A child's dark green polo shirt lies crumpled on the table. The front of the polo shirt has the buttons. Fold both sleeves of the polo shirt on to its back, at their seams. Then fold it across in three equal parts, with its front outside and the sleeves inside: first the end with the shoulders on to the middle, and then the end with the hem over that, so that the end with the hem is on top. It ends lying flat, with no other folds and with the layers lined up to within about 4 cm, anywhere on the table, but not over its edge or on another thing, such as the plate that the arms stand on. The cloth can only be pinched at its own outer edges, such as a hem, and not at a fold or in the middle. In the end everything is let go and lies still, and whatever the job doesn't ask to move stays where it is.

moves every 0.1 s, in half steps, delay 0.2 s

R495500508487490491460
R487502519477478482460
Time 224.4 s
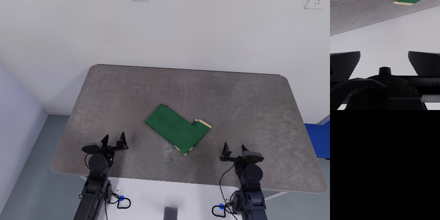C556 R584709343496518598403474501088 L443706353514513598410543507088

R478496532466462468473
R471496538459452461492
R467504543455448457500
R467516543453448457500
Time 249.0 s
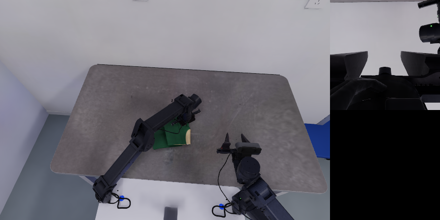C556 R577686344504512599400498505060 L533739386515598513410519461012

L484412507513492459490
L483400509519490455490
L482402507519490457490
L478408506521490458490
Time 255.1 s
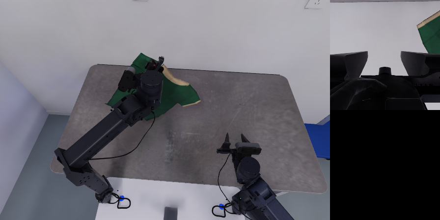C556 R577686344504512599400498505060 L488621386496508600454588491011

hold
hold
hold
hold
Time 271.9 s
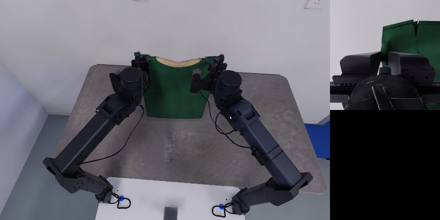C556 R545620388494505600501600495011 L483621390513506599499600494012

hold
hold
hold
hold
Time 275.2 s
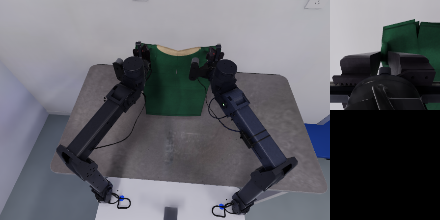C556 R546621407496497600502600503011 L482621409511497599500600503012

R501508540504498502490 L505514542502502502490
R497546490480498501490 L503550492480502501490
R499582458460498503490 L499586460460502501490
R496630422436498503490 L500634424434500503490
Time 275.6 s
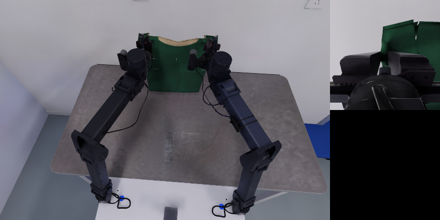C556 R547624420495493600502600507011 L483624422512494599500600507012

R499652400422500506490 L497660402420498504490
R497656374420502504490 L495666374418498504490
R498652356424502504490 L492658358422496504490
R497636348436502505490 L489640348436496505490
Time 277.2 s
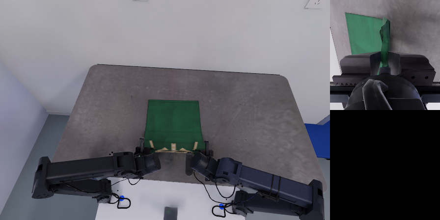C556 R544709328494575566503566425011 L481709330512575565494566425012

R501582460500506506490 L489584465504494500490
R501548480502506506490 L493548482504494498490
R500516494500504504490 L494514496
L494500504
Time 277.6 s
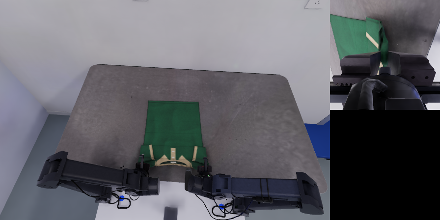C556 R544725318494575566501566425011 L480725320511575565496566425012

L490500503
R504500500 L490500503
R504500500 L488500503502500506490
R504500500 L490502503
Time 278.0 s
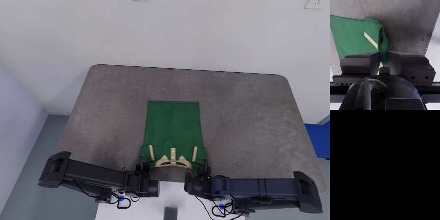C556 R544726318494574567500567426011 L480726320512574566499566425012

L494502500
hold
hold
hold
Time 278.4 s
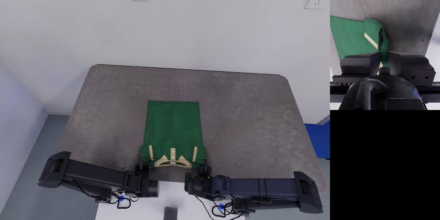C556 R544726318494574567499567426011 L479726320510574566498567426012

hold
hold
R500500500500500500532 L500500500500500500531
R500500500500500500532 L500500500500500500531
R500500500500500500523 L500500500500500500523
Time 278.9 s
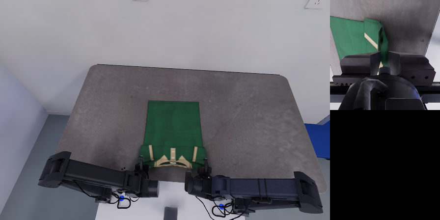C556 R544726318494574567499567425018 L479726320510574567497567426018

R500500500500500500505 L500500500500500500505
hold
hold
hold
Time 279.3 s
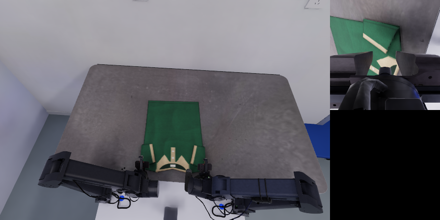C556 R544726318495574567499567425041 L479726320510574567497567426041

R500482494490500501510 L500482496490500501511
R499464490480500501510 L499462490480500501511
R501442486468500500506 L499442484466502502506
R505432482460498497500 L495432480458502503500
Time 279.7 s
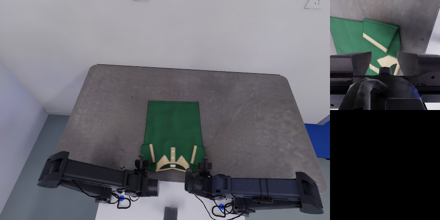C556 R544724317494577564498564423048 L479723320510576564498565424048

R508454527464494499500 L494456529458504503500
R513486575470492498500 L494486579460506501500
R508504614482490501500 L502502614472510498500
R497506631492486507500 L515504627483514491500
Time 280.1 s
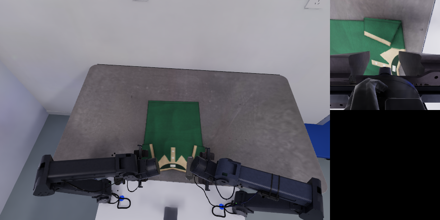C556 R545713321494589545494545411052 L478713324508589545501545411051

R496506639499484508500 L516506637491514489500
R494506641499484508500 L516504643495514488500
R496508641499486508500 L515504645497512488500
R496510641499488508500 L513506645499510488500
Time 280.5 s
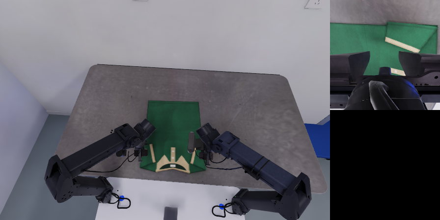C556 R547714346490592539494538408052 L478715348511594532500532405051

R498514641499488508500 L510508644499508490500
R498516639499488508500 L510508644499508490500
R500518636499490510500 L508512644497506490500
R498520635499490510500 L506514644497506490500
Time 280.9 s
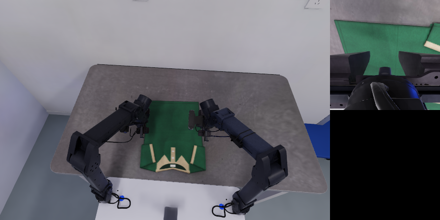C556 R548716375485592537496537407052 L479717376517594528499529404051

R500526634497490508500 L506520640495506490500
R499532630493490509500 L506524636493506490500
R496548609491490509500 L508542614491506491500
R492564587490490507500 L509558592489506491500
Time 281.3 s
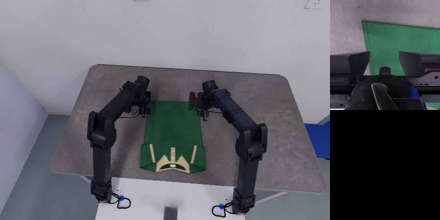C556 R549719404478590538496538408052 L480720405523594526499527404051

R488568555490492505500 L510562559491504493500
R486568533492494505500 L509560539494502494500
R489542513494494504500 L508532522
R492522503496496502500 L505514510
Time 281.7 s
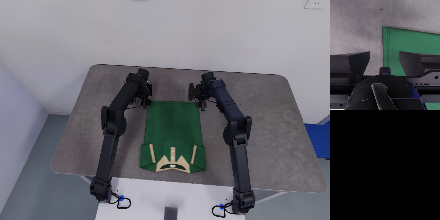C556 R548728421474590534497535406052 L481730422528594521498522403051

R494512498 L502502506
R494512496 L501502508
R494516494 L500504506
R494516494 L500506504
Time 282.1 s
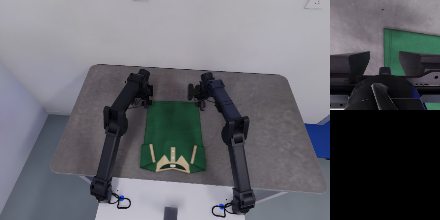C556 R548730423473590534497535406052 L482732423528594520497521402051

R496514496 L500506504
R496508496 L500504502
R496504498
hold
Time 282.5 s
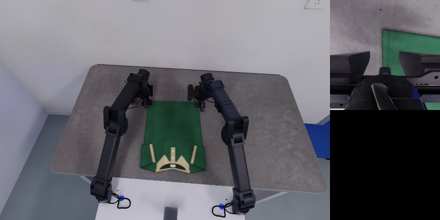C556 R548732422473591532498533406052 L482733423529594520498521402051

hold
hold
hold
hold
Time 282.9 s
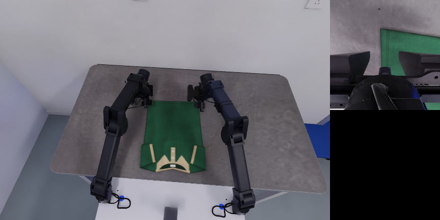C556 R547733422473591532498533406052 L482733424529593520498522402051

R496512504502500502500 L508514505502500500500
R493524511504500502500 L517526511504500500500
R493522513506500502500 L519526511506500498500
R493514515508500501500 L519520507
R497514512504500502484 L511512511504498500484
R499510514504500502484 L507508514502498500484
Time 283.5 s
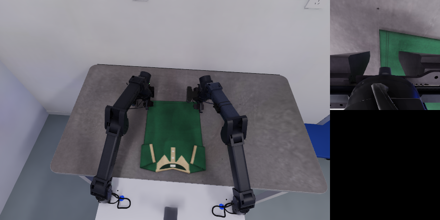C556 R546737423472590533499534406052 L484738425530593521497523403051

R501514512502500500477 L503514512500498500477
R503518512502502500485 L501514508500498500485
R505514512502502500471 L501514508502498502470
R507512510502502500477 L498514504500498502476
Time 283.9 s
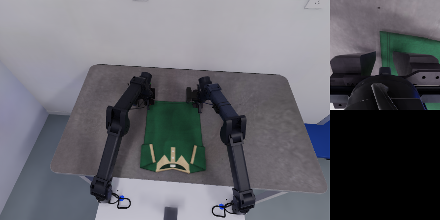C556 R545739424471589534499535406027 L485739426531592522497524403027

R506510504500502498490 L498512498498498502489
R506508502500502498490 L498510498498498502489
R506508502500502498490 L498510500498498502489
R506508502 L498510498
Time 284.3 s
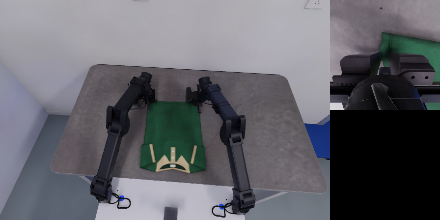C556 R545740426470589535499537407011 L485740427531592524498526403012

R506508502 L498510498
R508506499 L498510498
R506506500 L498508498
R506506500 L498508498
R506506500 L498508498
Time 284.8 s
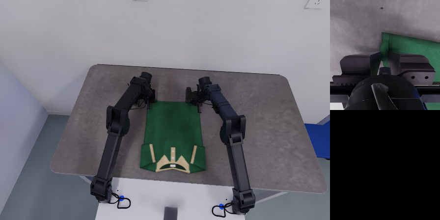C556 R545740426470589536499537407011 L485740427531592524498525403012

R506506500 L498508498
R506506500 L498508498
R506506500 L498508498
R506506500 L498508498
R504504500 L498508498
R508472495502500498490 L496478496502500502490
R510442493504500498490 L493446492504500502490
R511396485510500499490 L489400485510500501490
R501352484518498503490 L489360483516500501490
R492330478522496504490 L492346478520500501490
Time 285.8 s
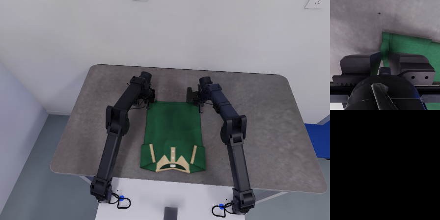C556 R548737424474590535498536407011 L485736426531592524498525403012

R488340471522496502490 L494356468520500503490
R485352457518498499490 L495364456520500505490
R484354447518498499490 L496366448521498507490
R486354439518500499490 L496366442523496506490
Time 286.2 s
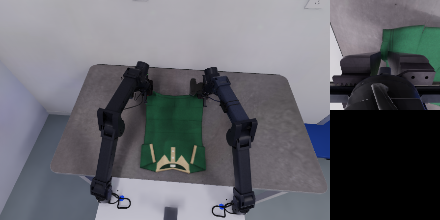C556 R549711420474586545498546411011 L484709422530589534498537407012

R487354437520502497490 L494368440525496506490
R488356441522502498490 L492366444529496506490
R488354443526502500490 L492364448530494504490
R490348449534500502490 L493362454538494501490
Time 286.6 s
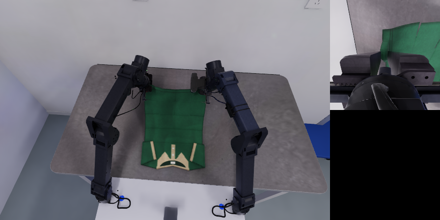C556 R548686410479582554499555416011 L484685411527584547497550413012

R491346453540500501490 L493360458544496501490
R491344457548500503490 L493354462554496498490
R491342459556498502490 L493352464558498500490
R491340463566498501490 L494350470566498499490
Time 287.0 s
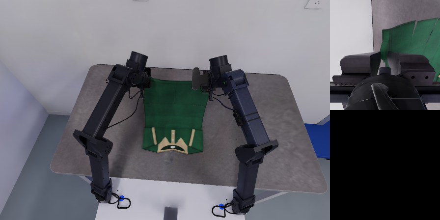C556 R547662401482571569499570428011 L483661403525571566498568427012

R494338466572498501490 L492352473570498499490
R494350472568498501490 L494366478566498497490
R496364476564498501490 L495376480560498498490
R496386478554498500490 L495398482550498498490
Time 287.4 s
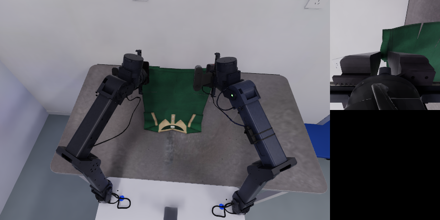C556 R546639395483542589501590457011 L483638397525542587498590457012

R496398478548498501490 L493412484544498499490
R498414478538496503490 L493428486536498499490
R500426478532496504490 L493438486528500498490
R501442480522496504490 L495456486518500499490
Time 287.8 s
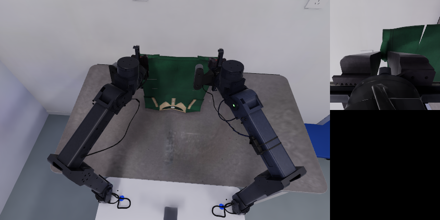C556 R545625394484517597503599483011 L483624396524516596499599483012

R499454482514496503490 L495468488512500499490
R501462482510498503490 L495476488508500499490
R501464482510498503490 L493478488506500498490
R499466482510496505490 L493476488506502498490
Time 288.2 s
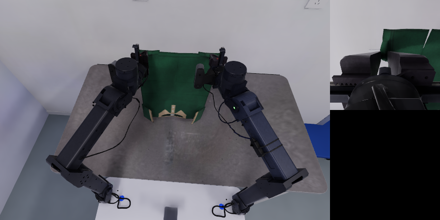C556 R545621394483510598503600491011 L483620395524509597498600491012

R499466482510496505490 L495476488506502498490
R499472486508496503490 L497482492
R499484492 L498488496
R500492496 L500494498
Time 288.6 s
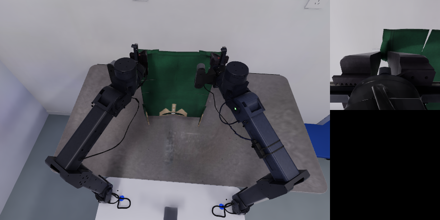C556 R545618392483507598502600494011 L483618394524508597499600492012

R500494498 L500496498
hold
hold
hold
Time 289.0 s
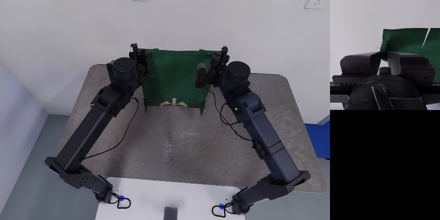C556 R545617392482505598502600495011 L483617394524507597499600493012

hold
hold
hold
hold
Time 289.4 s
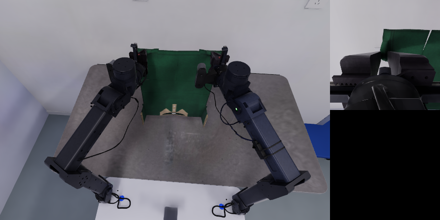C556 R545616392482505598502600495011 L483617394524507597499600493012

hold
hold
hold
hold
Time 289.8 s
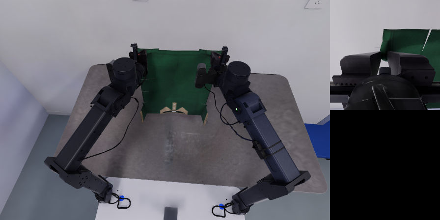C556 R545616392482505598502600495011 L483617394524507597499600493012

hold
hold
hold
hold
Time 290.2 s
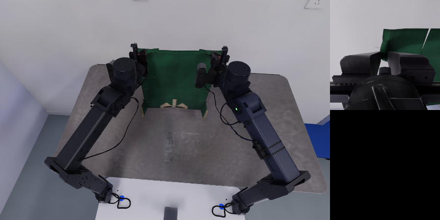C556 R545616392482505598502600495011 L483617394524507597499600493012

hold
hold
hold
hold
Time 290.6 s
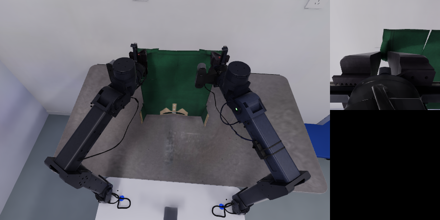C556 R545616392482505598502600495011 L483617394524507597499600493012

hold
hold
hold
hold
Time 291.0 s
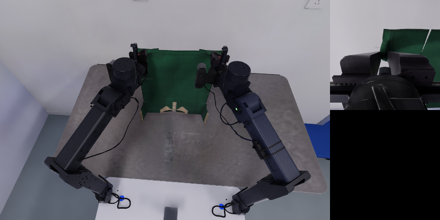C556 R545616392482505598502600495011 L483617394524507597499600493012

hold
hold
hold
hold
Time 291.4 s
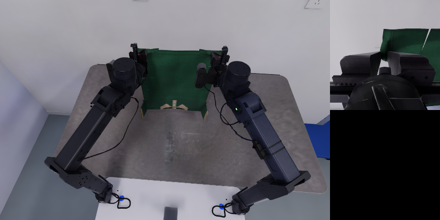C556 R545616392482505598502600495011 L483617394524507597499600493012

hold
hold
hold
hold
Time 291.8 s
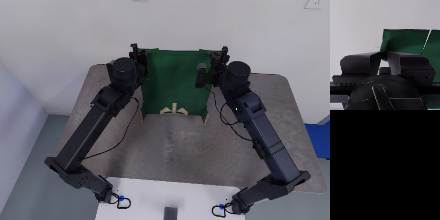C556 R545616392482505598502600495011 L483617394524507597499600493012

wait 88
R502496522504500500490 L500494522506500500490
R501490544508500499490 L501488542510498501490
R503494592514500499490 L505490590516500501490
R501500626518500499490 L507498626518502501490
